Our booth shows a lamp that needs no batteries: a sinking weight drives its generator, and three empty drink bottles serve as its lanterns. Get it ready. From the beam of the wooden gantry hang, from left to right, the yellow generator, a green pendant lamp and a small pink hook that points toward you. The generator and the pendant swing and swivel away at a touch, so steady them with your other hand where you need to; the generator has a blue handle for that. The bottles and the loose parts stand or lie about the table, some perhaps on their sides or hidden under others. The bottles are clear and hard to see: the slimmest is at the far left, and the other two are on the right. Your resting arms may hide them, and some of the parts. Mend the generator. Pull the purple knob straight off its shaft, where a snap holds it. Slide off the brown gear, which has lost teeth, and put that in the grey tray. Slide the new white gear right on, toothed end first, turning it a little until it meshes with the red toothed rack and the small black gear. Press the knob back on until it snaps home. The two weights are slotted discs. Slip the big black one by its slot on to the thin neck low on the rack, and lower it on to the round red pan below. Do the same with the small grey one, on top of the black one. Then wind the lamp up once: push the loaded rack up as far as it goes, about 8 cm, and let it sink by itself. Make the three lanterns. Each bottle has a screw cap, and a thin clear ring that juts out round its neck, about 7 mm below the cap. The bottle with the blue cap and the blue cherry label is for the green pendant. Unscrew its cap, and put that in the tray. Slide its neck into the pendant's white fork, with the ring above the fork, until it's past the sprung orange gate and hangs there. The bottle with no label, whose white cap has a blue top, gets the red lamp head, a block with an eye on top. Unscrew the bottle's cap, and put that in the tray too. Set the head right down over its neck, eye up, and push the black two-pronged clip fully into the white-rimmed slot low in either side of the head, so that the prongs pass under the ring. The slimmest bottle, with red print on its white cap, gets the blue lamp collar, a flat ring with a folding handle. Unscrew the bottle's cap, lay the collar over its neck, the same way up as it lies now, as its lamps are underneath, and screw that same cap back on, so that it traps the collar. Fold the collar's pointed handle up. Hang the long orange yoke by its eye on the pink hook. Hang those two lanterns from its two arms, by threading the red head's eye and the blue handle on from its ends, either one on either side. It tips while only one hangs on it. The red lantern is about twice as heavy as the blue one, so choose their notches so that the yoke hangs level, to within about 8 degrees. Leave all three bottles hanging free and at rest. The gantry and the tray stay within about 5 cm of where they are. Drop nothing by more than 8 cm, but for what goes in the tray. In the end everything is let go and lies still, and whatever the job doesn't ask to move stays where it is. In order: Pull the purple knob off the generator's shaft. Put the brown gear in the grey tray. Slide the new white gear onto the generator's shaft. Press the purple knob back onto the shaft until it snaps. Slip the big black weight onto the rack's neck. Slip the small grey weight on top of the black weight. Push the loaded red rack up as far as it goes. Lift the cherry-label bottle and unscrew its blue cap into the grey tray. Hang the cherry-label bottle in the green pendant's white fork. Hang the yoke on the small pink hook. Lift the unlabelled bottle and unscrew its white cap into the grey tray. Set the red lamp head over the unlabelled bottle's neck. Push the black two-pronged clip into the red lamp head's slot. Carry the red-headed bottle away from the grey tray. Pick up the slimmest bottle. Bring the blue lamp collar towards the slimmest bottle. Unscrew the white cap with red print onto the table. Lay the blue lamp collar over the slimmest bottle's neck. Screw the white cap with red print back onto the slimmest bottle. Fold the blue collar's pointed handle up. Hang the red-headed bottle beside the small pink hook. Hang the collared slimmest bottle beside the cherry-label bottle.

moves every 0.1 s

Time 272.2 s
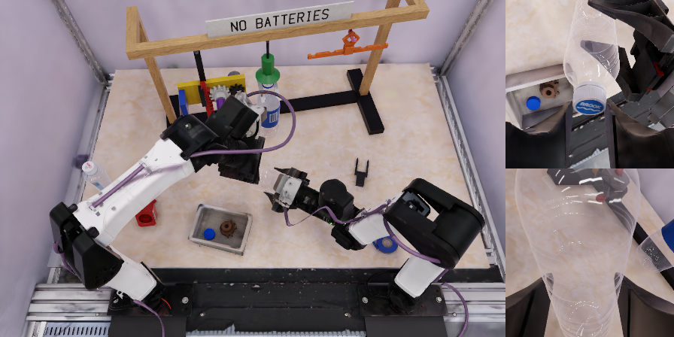C561 R498711359417510555545452575059 L487684347537587533591473470029

R499495501 L501494496467425469490
R499494501 L501493496468425468490
R499494501 L500492496467425468490
R499494501 L500493497476445476490
R499494501 L501495498483465484490
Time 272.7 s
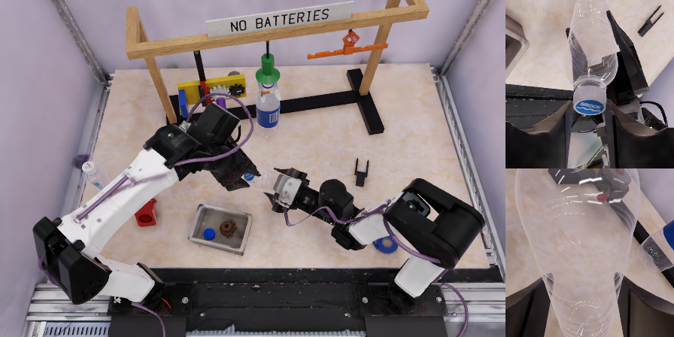C561 R498711359417510555545452575059 L487683346537586535569450552029

R499494501 L501496499491482492490
R500495501 L501498499494490495490
R499496500 L500499498496494497490
R499496500 L500499498497496498490
R499497500 L499499497498498498490
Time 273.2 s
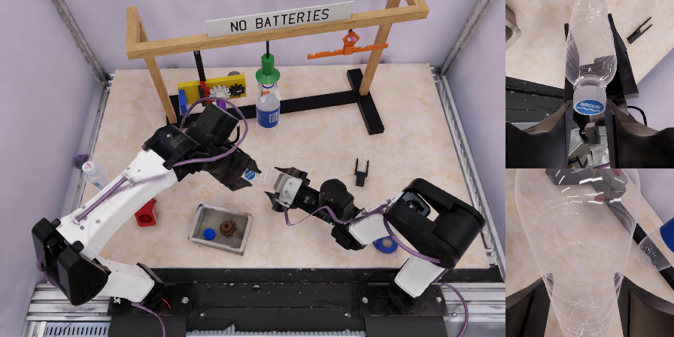C561 R498711359418509556545452575059 L487683347537586534559450563029

R499497499 L499499497
R499497499 L499499497
R499498500 L500500498
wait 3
L499499498
L497496497
L496494496
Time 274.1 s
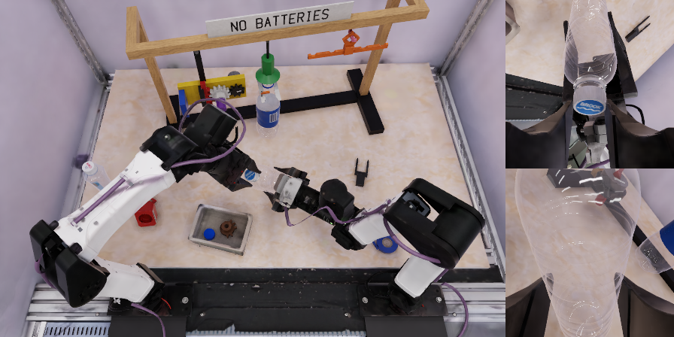C561 R498710359417508555545452575059 L487682346538586534558449564029

L495491495
L494490495
L493488495
L493488495
R501501501 L494489496
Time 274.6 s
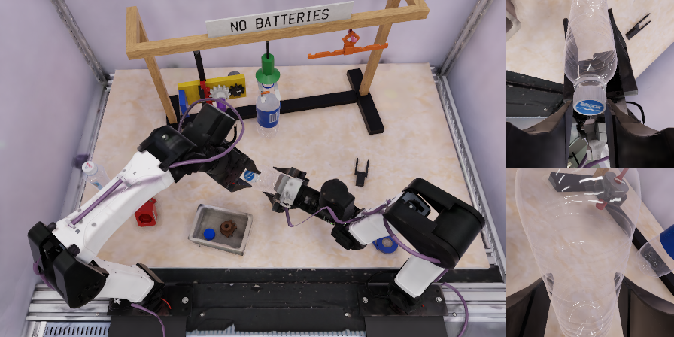C561 R497709359416507554544451575059 L487681345539586533558449564029

R501502502 L494490497
R502502502 L495491497
R502502502 L494491497
R502502502 L495492498
R501502501 L495493498
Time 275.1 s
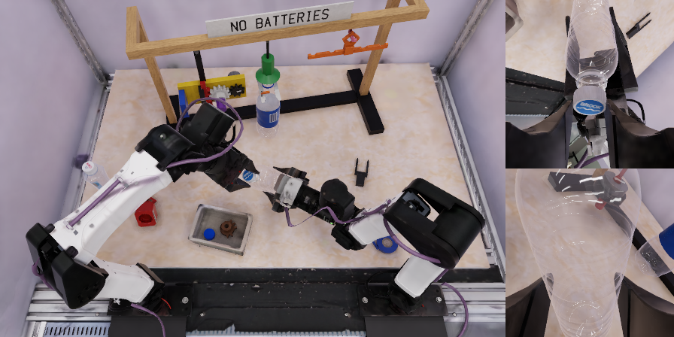C561 R497709359417507555545451575059 L486680344538587533558450564029

R501502501 L497495500
R500503499 L499496502
R499504499 L501497504
R499504498 L502497504
R499504499 L503497503
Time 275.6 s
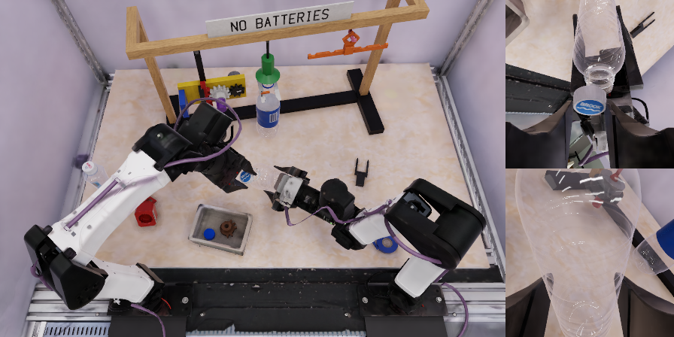C561 R498709359417508556546451574059 L485679344537587532559451564029

R499503499 L503498503
R499502499 L503497503
L503498503
L503498503
L502498502
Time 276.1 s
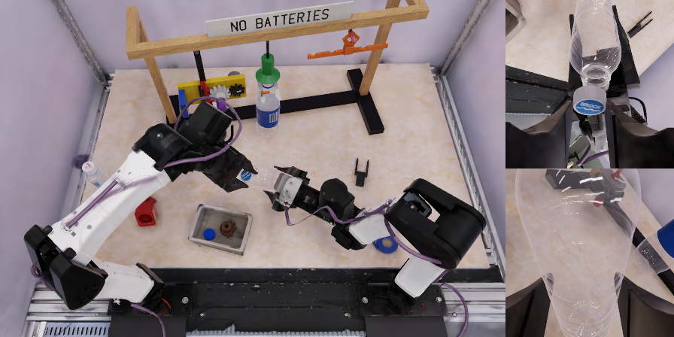C561 R498709359417508556546451575059 L485679344538587533559450564029

hold
hold
hold
hold
R505494501496498503490 L490501494500502505490
R511488503492496506490 L480502489501503509490
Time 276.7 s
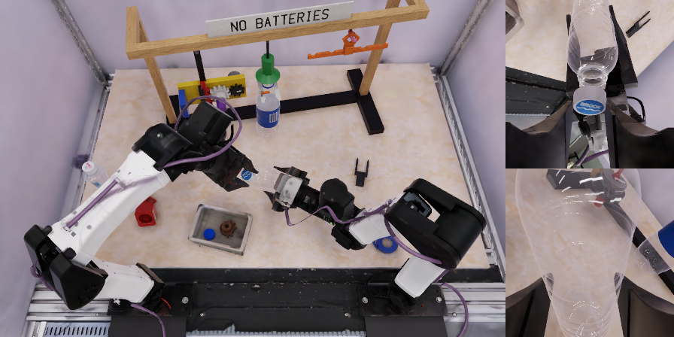C561 R498710359417508555545452576059 L485678344538586533559450563029

R514482503490494508490 L474516487501505515490
R515477503489494510490 L470531487501506519490
R509480498490493510490 L472541489500506520490
R507486495489492509490 L470554490499507523490
R508488495488492509490 L471555491499507523490
